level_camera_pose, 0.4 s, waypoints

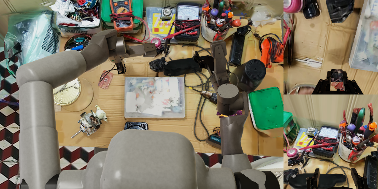R 241 1229 445, -13 57 81, 99 -2 17, 70. L -79 1353 428, 8 100 2, 16 0 -99, 25. Camera 1409, 0 97 23, 100 0 0
R560807361487557581599498517070 L480838357508600502516500401025

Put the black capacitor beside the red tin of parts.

L473844366508600502518501402000
